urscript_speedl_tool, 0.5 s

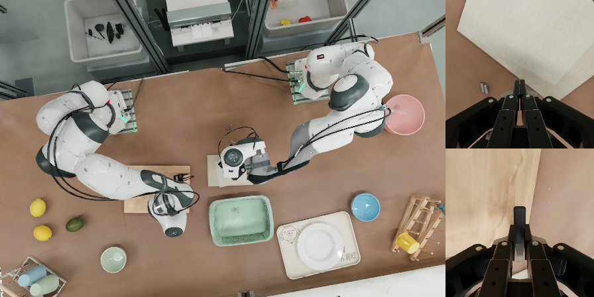R -210 1316 -39, -6 82 57, -13 -58 81, 12. L 26 1310 59, -3 100 5, -72 1 -69, 4. Camera 1380, 0 100 8, 100 0 0

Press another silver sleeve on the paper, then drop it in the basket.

speedl(in_tool([0.000, 0.000, 0.000, 0.00, 0.00, 0.00]), a=5) # right
rq_move(255) # right
speedl(in_tool([0.021, 0.054, 0.008, -0.13, -0.32, -0.65]), a=5) # left
rq_move(255) # left
